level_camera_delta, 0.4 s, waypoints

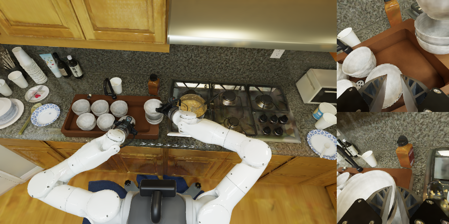R -23 890 662, -43 50 75, 90 32 30, 4. L -213 977 589, 10 64 76, 89 29 -36, 23. Camera 1113, 2 83 56, 100 -2 0

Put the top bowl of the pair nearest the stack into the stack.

R500500500500500500496 L508539511493481505503
